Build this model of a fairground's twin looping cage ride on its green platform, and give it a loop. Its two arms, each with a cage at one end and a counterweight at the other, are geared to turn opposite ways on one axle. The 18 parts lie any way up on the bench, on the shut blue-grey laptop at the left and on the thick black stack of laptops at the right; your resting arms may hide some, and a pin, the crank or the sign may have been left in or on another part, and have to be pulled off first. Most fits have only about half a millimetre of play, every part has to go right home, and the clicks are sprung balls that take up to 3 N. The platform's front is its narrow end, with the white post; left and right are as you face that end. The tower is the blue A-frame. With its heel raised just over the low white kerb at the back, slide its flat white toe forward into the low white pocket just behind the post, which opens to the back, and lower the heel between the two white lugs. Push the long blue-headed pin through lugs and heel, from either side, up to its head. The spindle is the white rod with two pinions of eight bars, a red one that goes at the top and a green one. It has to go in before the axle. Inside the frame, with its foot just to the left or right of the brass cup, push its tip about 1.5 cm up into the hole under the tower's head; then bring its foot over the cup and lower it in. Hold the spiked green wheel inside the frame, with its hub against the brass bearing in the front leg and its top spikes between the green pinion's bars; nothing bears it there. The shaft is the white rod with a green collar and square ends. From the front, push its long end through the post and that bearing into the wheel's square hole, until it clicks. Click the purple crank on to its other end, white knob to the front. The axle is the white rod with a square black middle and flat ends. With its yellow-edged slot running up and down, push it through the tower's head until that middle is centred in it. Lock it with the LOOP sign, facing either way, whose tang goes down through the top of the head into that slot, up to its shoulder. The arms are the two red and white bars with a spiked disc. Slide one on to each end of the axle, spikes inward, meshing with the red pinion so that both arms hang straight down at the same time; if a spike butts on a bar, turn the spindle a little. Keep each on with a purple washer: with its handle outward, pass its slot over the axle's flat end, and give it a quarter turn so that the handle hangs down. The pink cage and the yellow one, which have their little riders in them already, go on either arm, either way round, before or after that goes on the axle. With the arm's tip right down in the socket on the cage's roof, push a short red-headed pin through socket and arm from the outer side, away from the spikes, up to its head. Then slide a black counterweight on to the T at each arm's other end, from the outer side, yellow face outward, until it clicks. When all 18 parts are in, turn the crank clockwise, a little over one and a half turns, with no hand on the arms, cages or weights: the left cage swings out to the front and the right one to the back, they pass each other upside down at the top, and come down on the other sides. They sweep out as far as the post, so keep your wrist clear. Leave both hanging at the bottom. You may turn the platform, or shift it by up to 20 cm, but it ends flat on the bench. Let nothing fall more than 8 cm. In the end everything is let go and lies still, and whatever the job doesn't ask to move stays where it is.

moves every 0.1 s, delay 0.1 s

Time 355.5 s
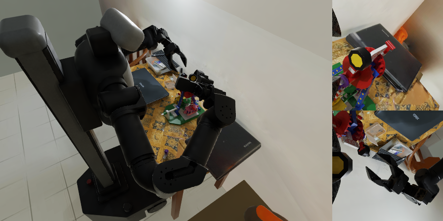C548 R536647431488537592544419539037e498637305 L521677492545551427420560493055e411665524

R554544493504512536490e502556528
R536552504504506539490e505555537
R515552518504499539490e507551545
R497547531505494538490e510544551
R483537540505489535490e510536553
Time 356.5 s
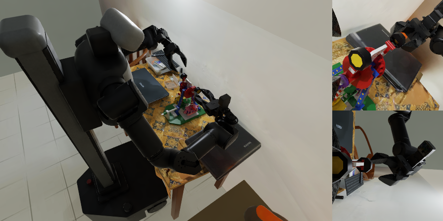C548 R539681451451499587587497549037e503672341 L521677492545551427420560493055e411665524

hold
hold
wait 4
R499500502
R498500503
R497500504
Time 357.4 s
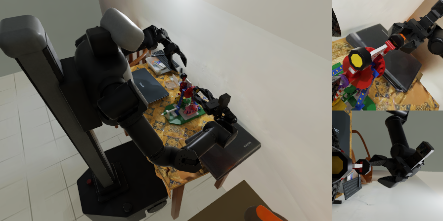C548 R539680452451498587587498549037e503673343 L521677492545551427420560493055e411665524

R497500505499500499490
R497500505
R497500504
R498500503
R498501502
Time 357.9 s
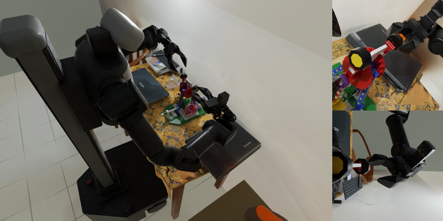C548 R538680454451500587587497549037e503673343 L521677492545551427420560493055e411665524

R498500502
R499500502
R498501502
R498501502
R498501502
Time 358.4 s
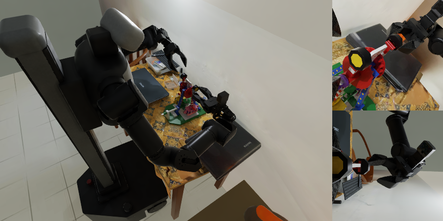C548 R537680454451500587587497549037e503673343 L521677492545551427420560493055e411665524

R498501502
R498501502
R498501502
R498500503
R498500503
R498500502
hold
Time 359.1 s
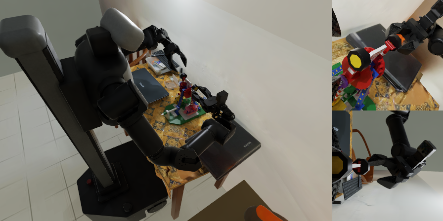C548 R537680455451500587587497549037e503673344 L521677492545551427420560493055e411665524

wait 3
R500500501499500500490
R499500501
hold
hold
R500500501
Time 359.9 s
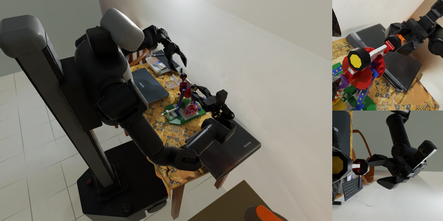C548 R536680456451500587587498549037e503673344 L521677492545551427420560493055e411665524

R499500503
R498500504
R497500504
R496500505
R497500505
R498500504
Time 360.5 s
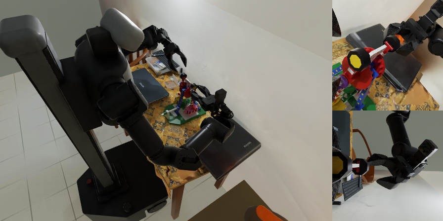C548 R535680458451500587587498549037e503673344 L521677492545551427420560493055e411665524

hold
hold
hold
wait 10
R499501500500499500519
R499501500500499500519
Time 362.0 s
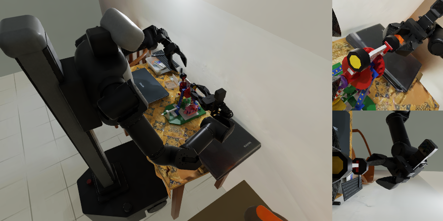C548 R535680458451500587587498549037e503673345 L521677492545551427420560493055e411665524

R499501500500499500517
R501501499499500500508
hold
hold
R501501499
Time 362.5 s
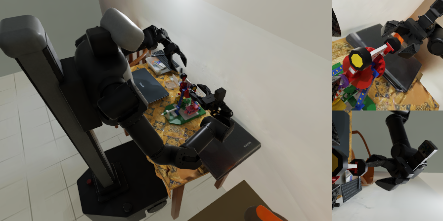C548 R535680459450500587587498550054e504673344 L521677492545551427420560493055e411665524

R501501499
R508481487
R514462476
R519450470
R517450471501501499500
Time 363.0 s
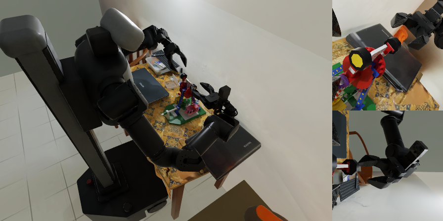C548 R539668451450501587587499550054e506669340 L521677492545551427420560493055e411665524

R511470483
R504490494
hold
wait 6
R498504499499499496500e501497498
R491513497495495486500e506490494
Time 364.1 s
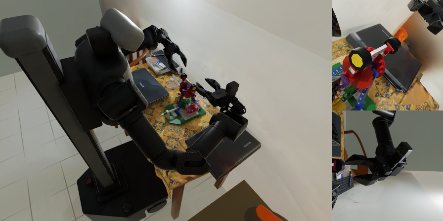C548 R541661447451501587587496549054e508663334 L521677492545551427420560493055e411665524

R482526491490490474500e511480488
R478536482487485466500e513473483
R477547469484481462500e512468480
R481551458482479463500e510467479
R487548451483479468500e506469480
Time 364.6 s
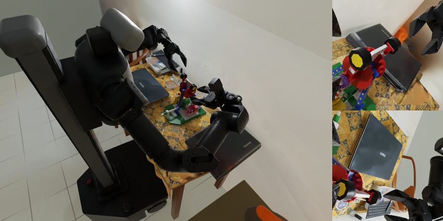C548 R531681434445553565557467575054e512653328 L521677492545551427420560493055e411665524

R493538455486483477500e503475484
R497523469491490486500e501484490
R499508487496496494500e501493496
R500501498
hold
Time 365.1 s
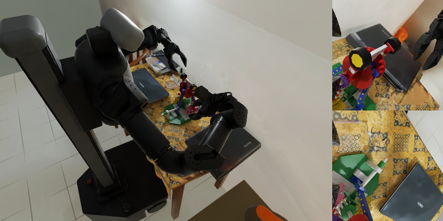C548 R529692421450572547536468587054e514645322 L521677492545551427420560493055e411665524

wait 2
R496504499499497498500e501501502
R483516496497489495500e503501505
R466530492495478490500e505501508
R453542484493468486500e507501511
R448547473492461483500e508501512
